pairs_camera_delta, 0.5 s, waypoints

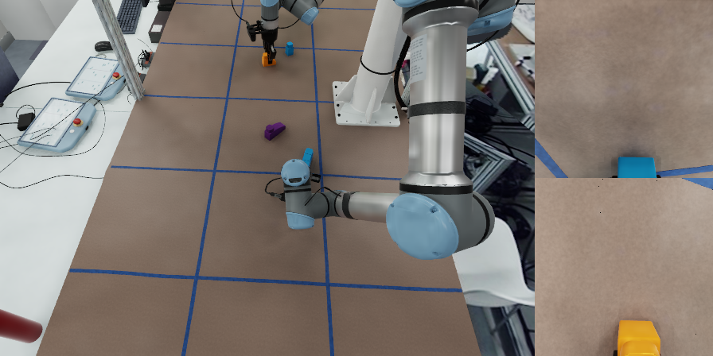R 8 -573 1574, -1 56 83, -30 -79 54, 30. L 126 -10 1184, 16 2 99, -96 -24 16, 32. Camera 993, 1 -57 -82

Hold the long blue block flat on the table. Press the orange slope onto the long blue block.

R: position x=+0 y=-6 z=-7 rotation rx=-0.1 ry=+0.0 rz=+0.0 grip=-30 | L: position x=-2 y=-37 z=-38 rotation rx=+0.0 ry=-0.5 rz=-0.8 grip=-32
